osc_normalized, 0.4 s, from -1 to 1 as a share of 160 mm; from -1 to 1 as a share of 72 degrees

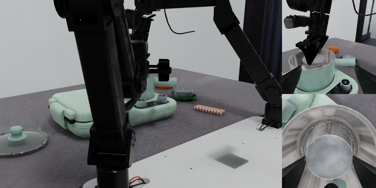R 392 -50 141, 17 10 -98, 55 -84 1, 78. L 245 30 194, 69 -72 -1, -72 -69 0, 87. Camera -440 593 361, 75 -61 -27, -63 -78 0

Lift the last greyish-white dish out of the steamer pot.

[-0.248, -0.046, 0.336, 0.000, 0.000, 0.062, -0.49, 0.000, 0.000, 0.000, 0.000, 0.000, 0.000, -1.00]
